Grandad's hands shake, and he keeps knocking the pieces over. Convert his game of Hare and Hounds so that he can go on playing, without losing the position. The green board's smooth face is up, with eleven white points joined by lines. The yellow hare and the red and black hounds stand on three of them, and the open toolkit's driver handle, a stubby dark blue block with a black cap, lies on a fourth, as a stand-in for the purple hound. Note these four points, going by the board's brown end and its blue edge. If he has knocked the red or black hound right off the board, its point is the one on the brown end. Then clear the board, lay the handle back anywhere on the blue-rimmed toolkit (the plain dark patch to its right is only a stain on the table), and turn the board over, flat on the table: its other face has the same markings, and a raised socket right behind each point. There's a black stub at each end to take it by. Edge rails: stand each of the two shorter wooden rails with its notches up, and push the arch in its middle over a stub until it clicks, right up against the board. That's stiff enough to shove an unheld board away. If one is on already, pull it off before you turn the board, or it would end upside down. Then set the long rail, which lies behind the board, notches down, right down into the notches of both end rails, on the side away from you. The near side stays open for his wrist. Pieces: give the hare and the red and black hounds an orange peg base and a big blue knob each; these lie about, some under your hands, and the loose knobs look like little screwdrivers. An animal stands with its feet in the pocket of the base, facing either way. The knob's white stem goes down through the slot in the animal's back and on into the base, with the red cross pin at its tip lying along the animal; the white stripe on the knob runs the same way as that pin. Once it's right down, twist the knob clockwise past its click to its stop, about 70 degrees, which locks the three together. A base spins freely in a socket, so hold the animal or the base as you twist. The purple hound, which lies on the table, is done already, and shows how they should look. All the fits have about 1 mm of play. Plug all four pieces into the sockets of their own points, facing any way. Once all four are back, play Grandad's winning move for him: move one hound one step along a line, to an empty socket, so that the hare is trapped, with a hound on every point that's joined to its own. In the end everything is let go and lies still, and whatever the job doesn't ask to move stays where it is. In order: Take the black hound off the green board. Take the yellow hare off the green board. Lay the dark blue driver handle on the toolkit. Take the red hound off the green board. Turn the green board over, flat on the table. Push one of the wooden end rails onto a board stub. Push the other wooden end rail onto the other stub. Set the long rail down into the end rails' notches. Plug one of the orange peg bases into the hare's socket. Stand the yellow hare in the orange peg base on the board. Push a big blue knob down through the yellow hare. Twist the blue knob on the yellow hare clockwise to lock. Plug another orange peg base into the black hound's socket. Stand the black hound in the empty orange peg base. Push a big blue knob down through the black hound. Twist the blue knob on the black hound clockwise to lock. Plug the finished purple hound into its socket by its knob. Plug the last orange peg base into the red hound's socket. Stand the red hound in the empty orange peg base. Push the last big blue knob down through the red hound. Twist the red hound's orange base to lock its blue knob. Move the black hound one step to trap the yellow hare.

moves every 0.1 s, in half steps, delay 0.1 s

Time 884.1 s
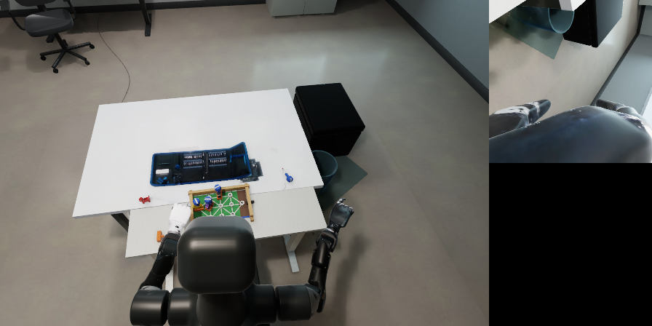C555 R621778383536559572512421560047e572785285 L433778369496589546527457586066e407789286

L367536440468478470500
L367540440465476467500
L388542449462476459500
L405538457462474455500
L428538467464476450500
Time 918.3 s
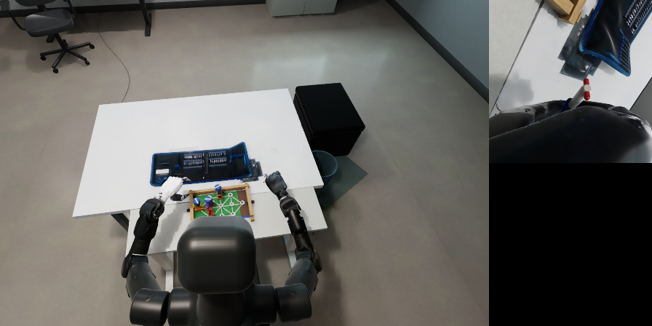C555 R532774415469575558445436553012e570774316 L439766396562575523517458589051e396773311

R415432446491470551500 L549464510467518446500
R408432445488466555500e497500503 L547466509466518445500
R404434446484466556500e496496510 L545468510466518445500
R413438451483468553500 L544472508466518445500
R415436457481468553500 L542476507466518445500
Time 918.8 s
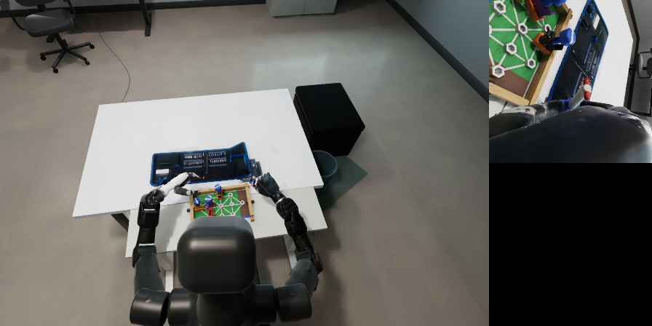C555 R510758401423554533465420549012e570774316 L451759396592539492517479596051e404771320

R413440458476466553500 L539478506468520442500
R423448465472468553500e462504518 L535482505468520442500
R434456471469470552500e461504516 L532484504468522444500
R441466479464472549500 L539480499470524443500e533492521
R440468479462472550500 L545476499472524442500e535490522
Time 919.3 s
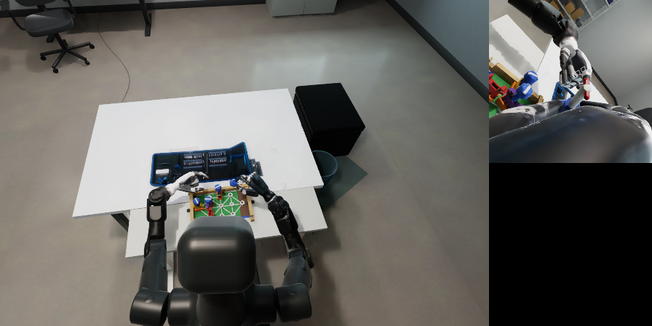C555 R493744391401516500487423562012e562775319 L459754396594484470529495596051e414771326

R437482489472482533500 L552482494483516470500
R439494499485492517500 L557482487494508490500
R461496501492498507500 L537482489
R481496501 L514494497
R497498503 L501504502
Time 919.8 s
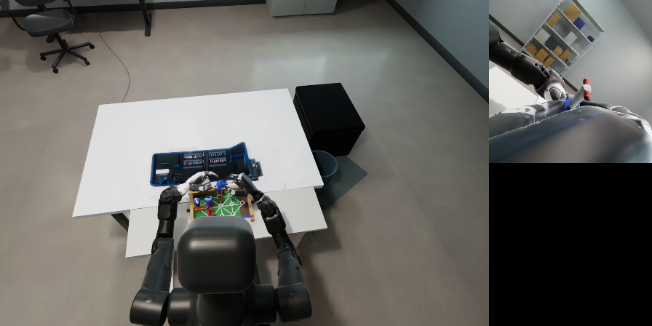C555 R482741389401495487494432573012e551777320 L469748394585463463539497592051e421772327

L499502503
hold
L499502503
hold
hold
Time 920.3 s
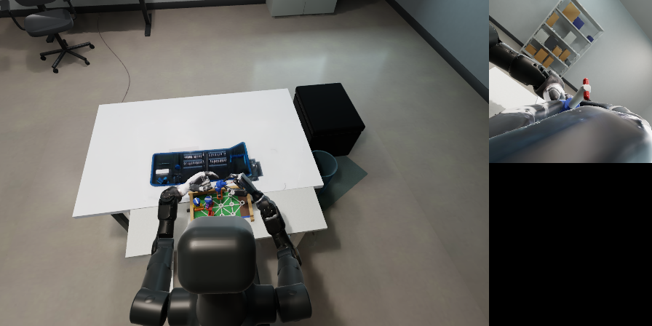C555 R482741389401495488495432573012e551778320 L469749394586463464538497592051e421772327

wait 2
L514494497
L529490490
L537488485
L539490484503502501500
L528494489e493504494
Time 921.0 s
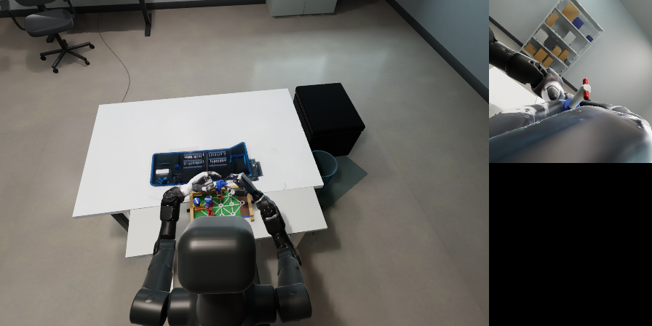C555 R482741389401494488495432574012e551777320 L473747393586463464537498593051e423773326

L520496492e485500495
L506502493
hold
hold
hold
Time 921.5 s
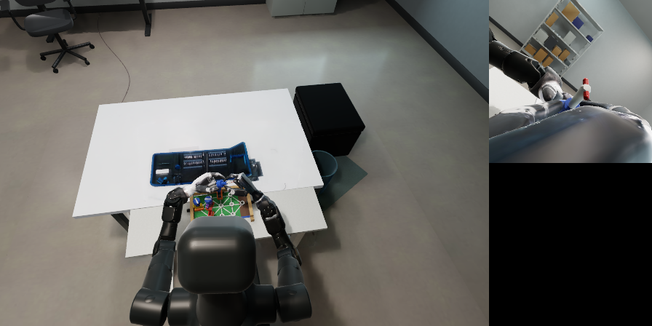C555 R482741389401494488495432574012e551777320 L477747392586463464538498592051e422774325

L500498500501500497468
L500498500502500499468
L500500500500500500485
hold
hold
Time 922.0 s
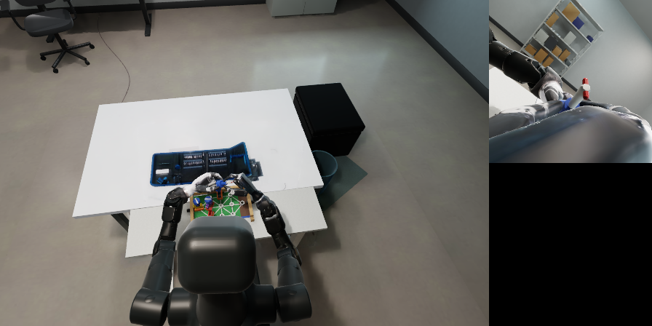C555 R481741389401494488495432574012e551777320 L477746392586463464538497593030e422774325

hold
L500500500500500500506
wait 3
R500500500500500500524
R500500500500500500524
R500500500500500500514
R499502498500498500505
hold
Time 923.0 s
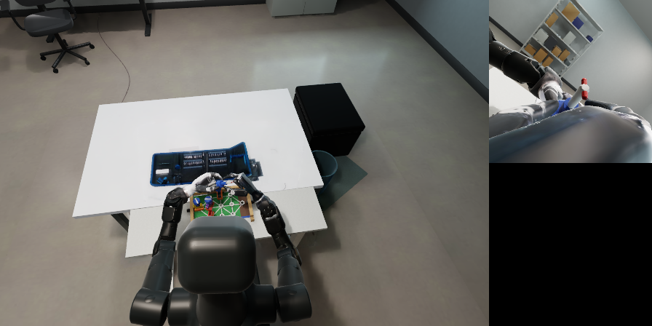C555 R482741389401494488495432573027e551777320 L476746392586463464538497593030e422774325

hold
hold
hold
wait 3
R525502503 L490502496506500508500
R552504505 L479504491509498518500
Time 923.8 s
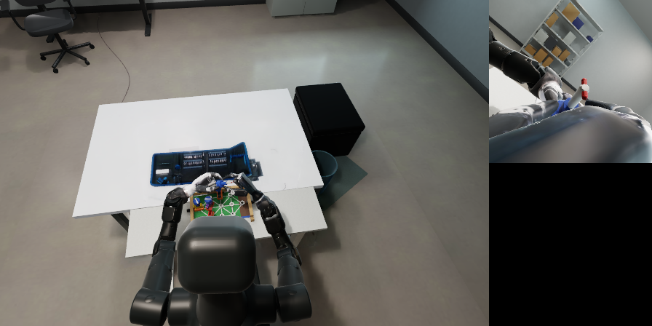C555 R482741389401494487495432573027e552778320 L476746391586464464538497593030e421773326

R593516510502516495500 L477506492520498537500
R616524509505528491500 L481508491528498551500
R626538502507544486500 L485506491532500558500
R628544501508554482500 L487500490534502557500e430446518
R625546494504552483500 L487502488534504555500e432442519
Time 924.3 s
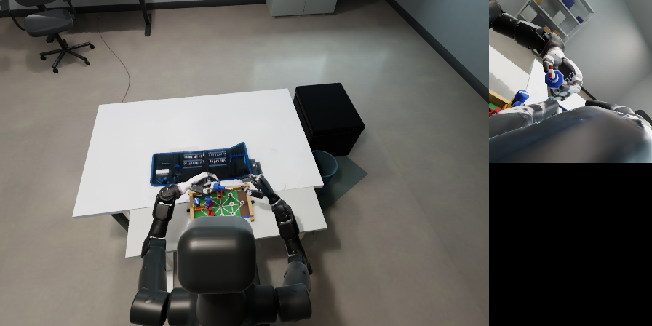C555 R504743391400500507505428569027e563779312 L473749389592503462539493592030e410768327

R624548492501546487500 L483504490536502557500
R625546494498542486500 L483504490536504557500
R625546494496542484500 L485504489535506555500
R625544494496542484500 L485504489537506554500
R624544492496542484500 L485504485537508554500
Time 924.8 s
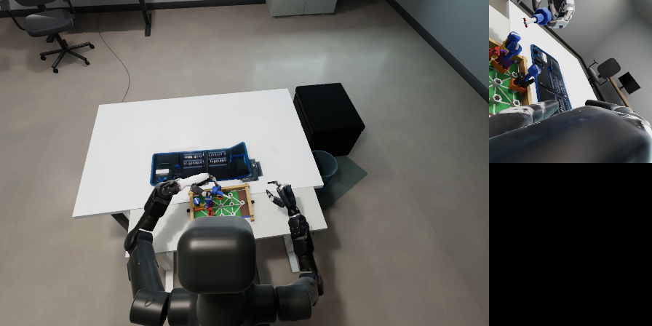C555 R532752391411511543521424562027e572782295 L470752386577555468546486587030e398756330

R625544494494542485500 L486506482537510554500
R623544493494542485500 L485506485536510552500
R623542493492540486500 L487508484538512551500
R623542493490540487500 L486508482538512551500
R625542494490540487500 L485512480538514551500
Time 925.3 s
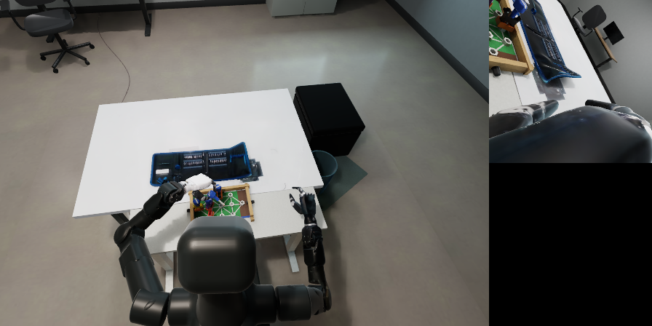C555 R560760390432523569531423556027e577782285 L467756383541590488560483578030e393746333

R623542493490538487500 L486512482538514549500
R624542492490540487500 L486514482536516550500
R624540492488540487500 L489514483536516550500
R623538493491546493500 L489520485533518554500
R623536493492552497500 L493526483527518556500e524482522
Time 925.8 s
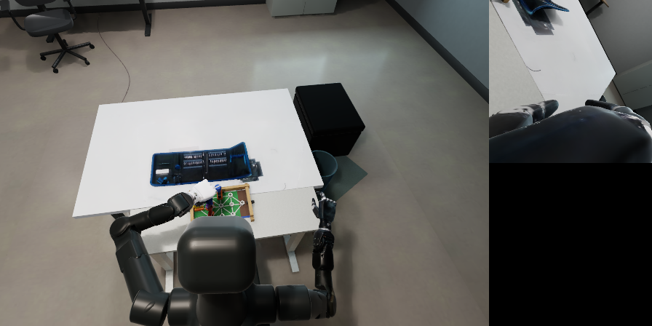C555 R590770390461535585541424550028e580781281 L463760379498599517575490566029e392738336

R591528495498540505500 L497536488514512535500e522506511
R560520499502524510500 L507546491503508514500
R530508500502512506500e478510515 L502534495
R515502500501506502500e482508509 L502518495
hold
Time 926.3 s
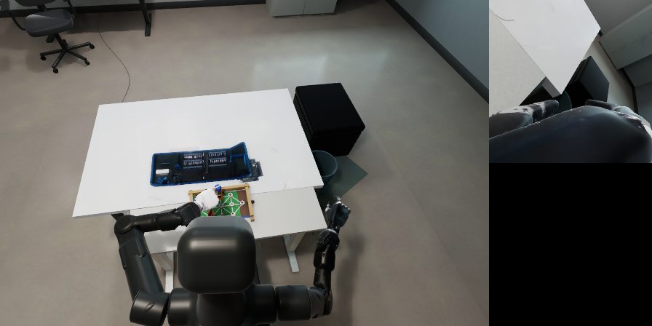C555 R608775389483536592554426540028e577783282 L462768377479594526580502560029e394739337

hold
hold
hold
hold
R476496495498496490508 L520484507510510498500
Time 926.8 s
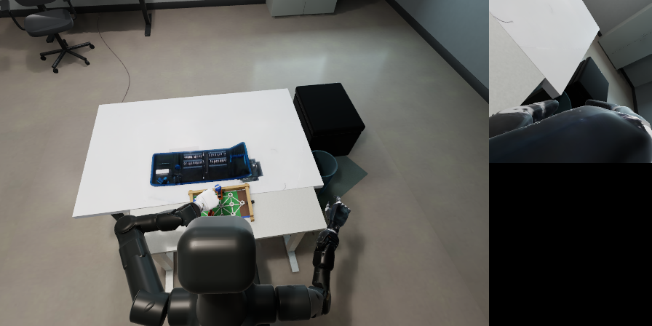C555 R607775389482536592555426539028e576783283 L462768377479594526580502560029e395739337

R453492491495490478508 L538468513518520497500
R435490488493480462506 L567446522525530492500
R434496482490474448500 L588428529532538489500
R428488478491470441500e529486460 L595420526534544488500
R423484475495470440500e531484464 L591424521534544488500
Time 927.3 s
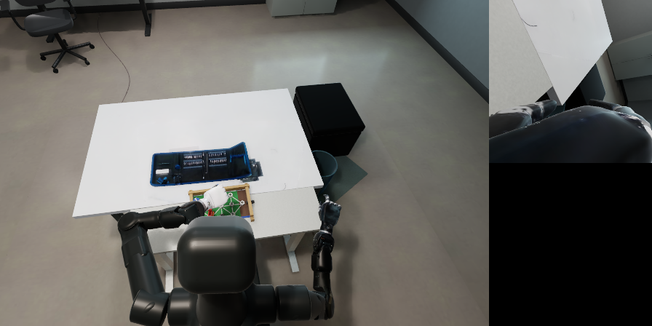C555 R594772387482545587524416549033e579782278 L476758381493588547592487538029e398737340

R407484473498468442500 L565446499523530493500e523494514
R395484472501464444500 L540468477512516497500
R389476472505462444500 L521486478504508498500
R386476471508462445500 L507496491
R382474471512460445500
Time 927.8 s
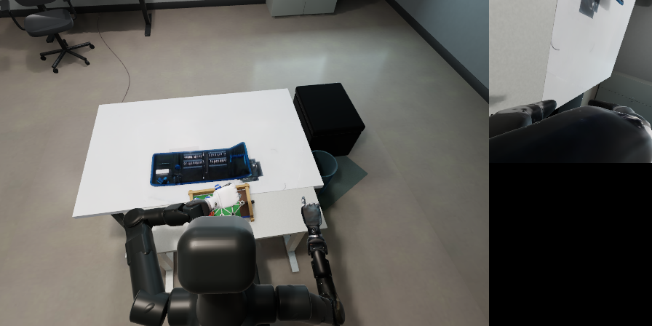C555 R570768382484554582466418547033e586778273 L488748379509580559596478516029e402735343

R380474471515460446500
R376472473518460449500
R375466474522460454500
R374464476527460456500
R374464476530460457500
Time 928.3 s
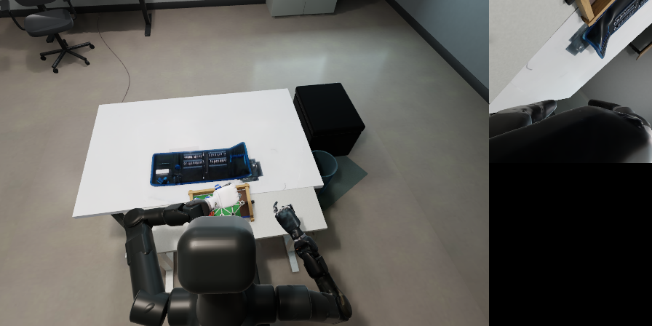C555 R541764375481551584422440519033e591774277 L489748379509580559596478516029e402735343

R372466479533460458500
R372462479537460459500e503480585
R385466484539462458500e507470590
R402466488543464457500
R422472495544470454500
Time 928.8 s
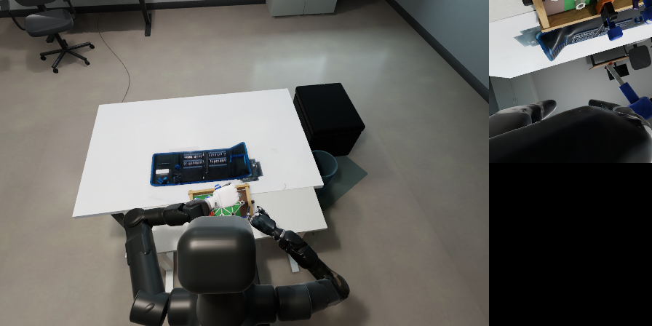C555 R513758371471535589405476479033e591770294 L488748380509580559596478516029e402735343

R431478496541472453500
R435480501540474451500e510432598
R433478506540476449500e504418609
R448480526528484467500
R460480540514492488500
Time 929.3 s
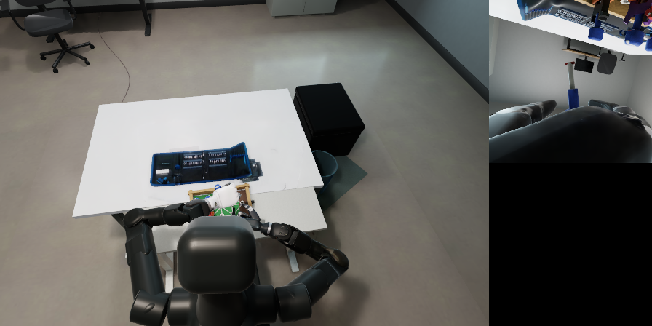C555 R497756371464520591412524459033e591760313 L488748379509580559596478516029e402735343

R476492527505496496500e488474539
R484498504e498480520
R497494499
R501494497
R501498497
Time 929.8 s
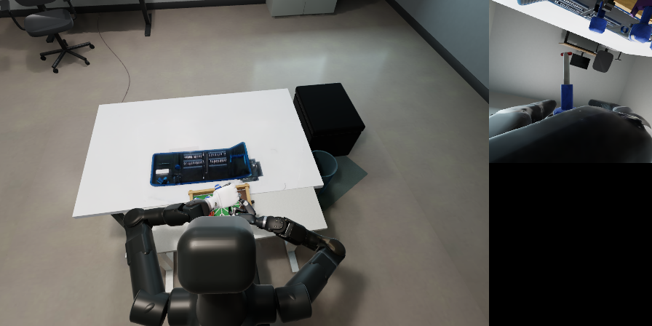C555 R493755375462518591414530458033e589755321 L488748379509580559596478516029e402735343

hold
hold
hold
hold
R493502514
R485504528502500499500
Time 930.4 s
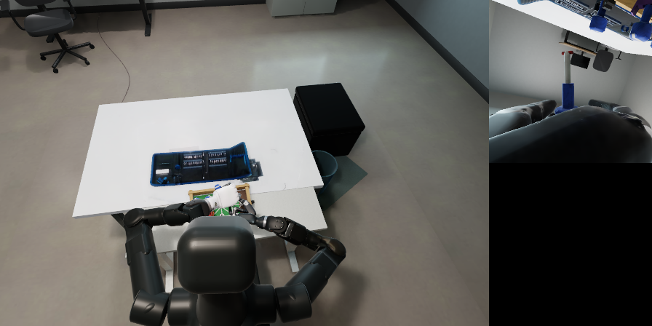C555 R494754376462517591414530459033e589754322 L488748379509580559596478516030e402735343

R482504535
R480504530e485480532
R484504524e492474529
R491500519
R496496512
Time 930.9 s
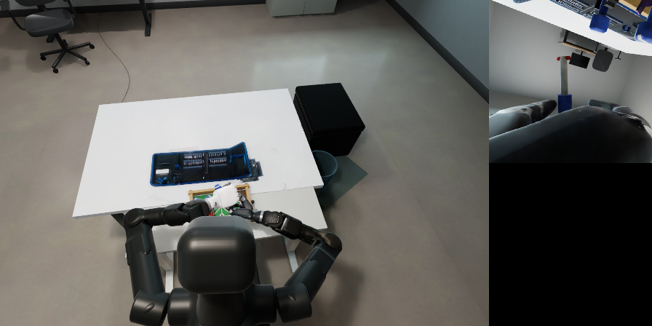C555 R490756382462517591414530458033e586752326 L488748379509580559596478516030e402735343

R497500503
hold
hold
R500500500501500502471
R500500500500500500471
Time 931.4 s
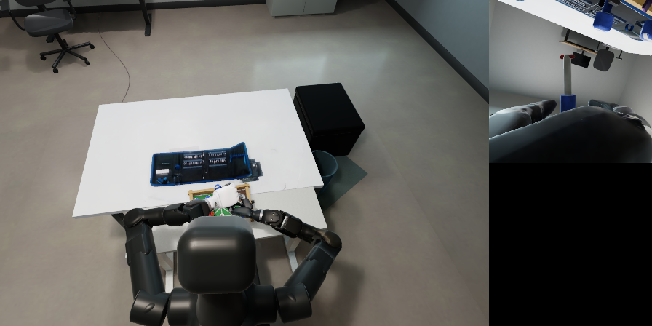C555 R490755383462516591414530459027e586751327 L488748379509580559596478516030e402735343

R500502500500502500488
hold
hold
hold
hold
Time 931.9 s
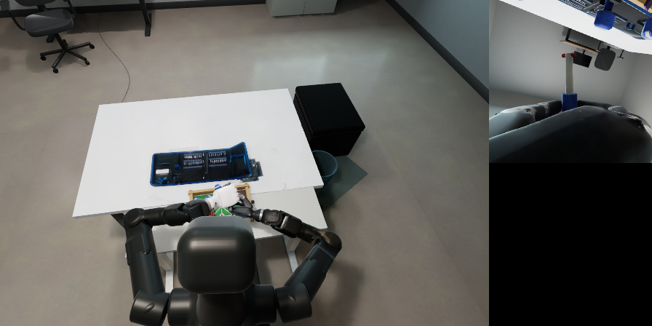C555 R490755384463516591414530459011e585752327 L488748379508580559596478516030e402735343

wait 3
L502500499500500500522
L503500501500500500522
L500500500500500500512
hold
hold
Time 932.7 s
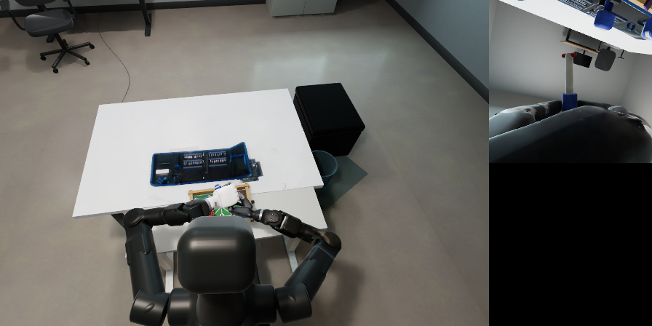C555 R490755384463516591414530459011e584753327 L488748380508580559596478517042e402735342

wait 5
R491514504498508505500 L498480486
R481526508494516511500 L494458470
R446538496485528526500 L459462491502492480500
R419544486479540539500e393598486 L422478521504484462500
R389550468474544543500e350606482 L393524550490470461500
R372548457473544539500 L387550562480462467500
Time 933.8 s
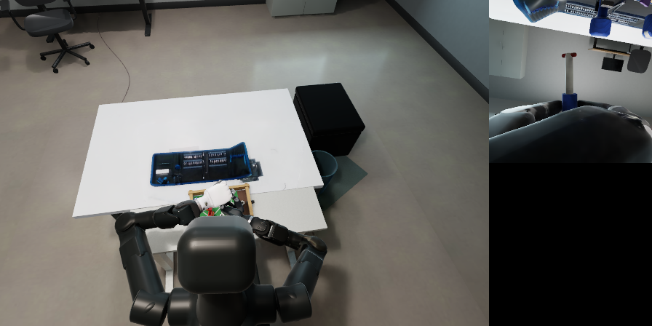C555 R482761385486518597402512483011e571765325 L481740379518578561590462521042e395737338

R385548463476550525500 L392556568476460469500
R401552463477554512500e314550468 L396558569476460469500e476570443
R431552470483532505500e387516488 L401558569477460466500e491576447
R453548480494508500500 L406560565476462462500
R487526499 L409562563477462460500
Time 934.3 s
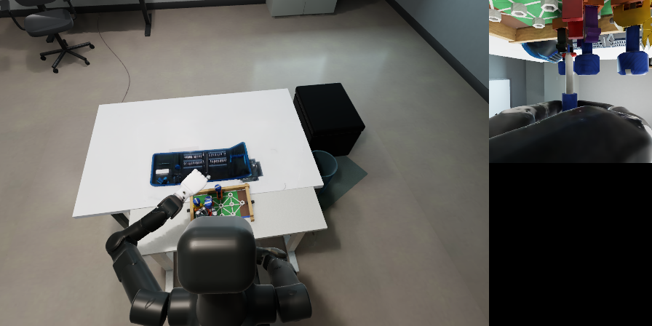C555 R463774378519533593402499520011e537779319 L456751396522581554564446554042e386751325

R499514503 L407558568481460460500
Re505478533 L416554563484460455500e534566473
Re508472540 L422552558484460450500e548570480
R498494505 L443544545488464444500
R501492508 L456540535490468444500
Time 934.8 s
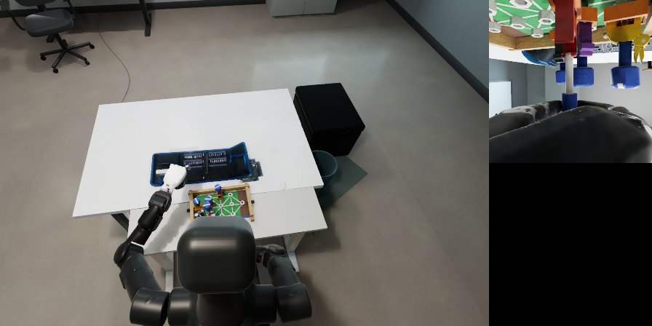C555 R462777378520534592402499521011e536777322 L435761412536577552520439577042e391764318

L468528526494478455500
Re502484521 L475520519497486467500e547538494
Re502484521 L487512510499494481500e535526496
L499508503499498492500
L504506498
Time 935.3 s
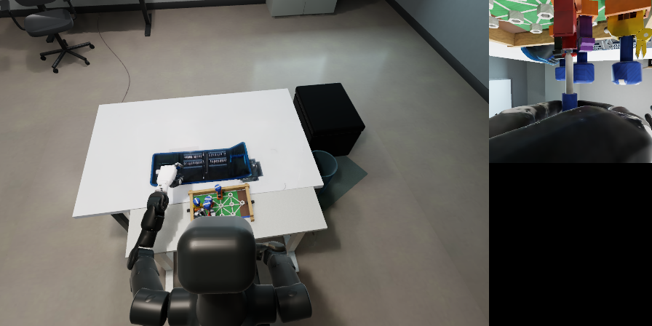C555 R462776379519532593402499521011e537775324 L428765418549566557490440579042e400772317

R502504499
hold
L502504499
hold
hold
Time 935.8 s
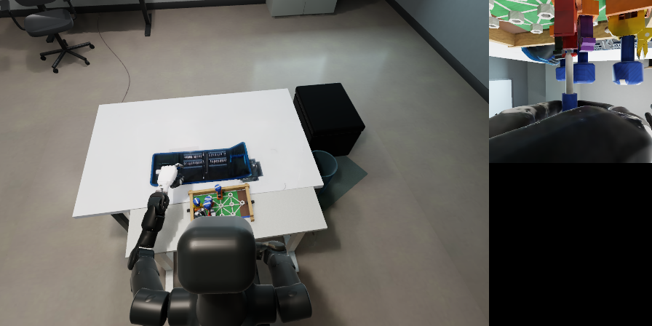C555 R462776379520533592402499521011e537775325 L429766418550566556490440579042e400772316

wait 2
R505492496502488499500 L514488481499508507512
R510482492506476498500 L527476461496518512512
R523464486513458495500 L541456436500534526508
R534454482518448491500 L549444419502546536500e453470496
R547446483524448484500 L554436411505548539500e453462502
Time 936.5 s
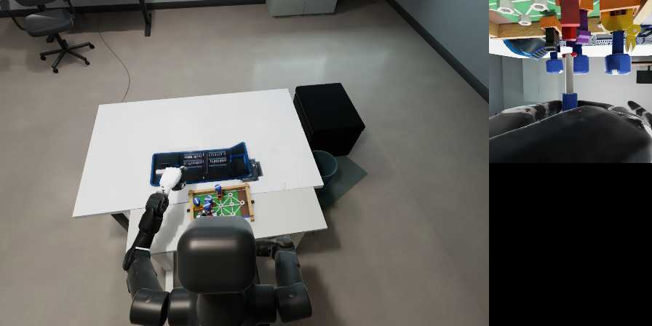C555 R463773375500529596400500500011e548770329 L436762408549574545512443581051e395770316

R551442483527450480500 L559430411508546536500
R543440484528452480500 L559426411513544538500
R537442485531452476500e587388538 L562428410516546539500
R526446489524470484500e553412530 L564428409518546538500
R514444492514486492500 L564428409520546537500
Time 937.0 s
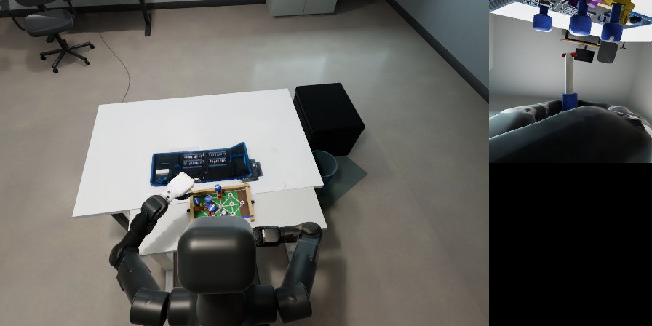C555 R471761370462513592410519460011e571752337 L451748385539586532558450564051e387759319

R503464492506494498500 L567430410523546540500
R500484496 L567432410524548542500
L563444422515546548500
L557456438509540553500e526352578
R497502497 L542486472506524536500e516392550
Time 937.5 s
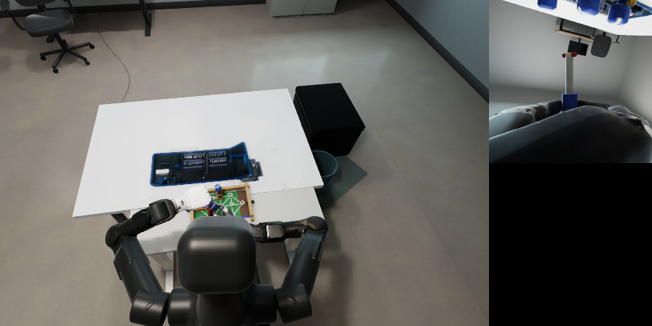C555 R472755369458510590412522457011e574745340 L466737363517594530592474529051e388741331

R497502497 L523510499506510519500
L509518505500502506500
L504508500
Le495492498
hold
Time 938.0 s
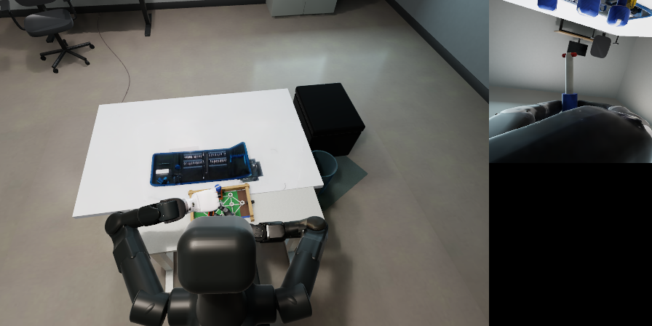C555 R472755369458510590412522457011e574744340 L470738361507595531597486522051e390729337

hold
L501494502
hold
hold
hold
